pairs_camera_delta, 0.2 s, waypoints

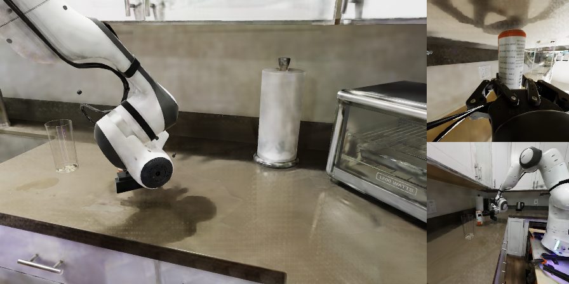R -271 -9 877, -47 -20 86, -88 16 -44, 58. Camera 426, 0 -93 -37

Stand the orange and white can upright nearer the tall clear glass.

position x=+5 y=-4 z=+9 rotation rx=+2.4 ry=-0.4 rz=-0.1 grip=-40
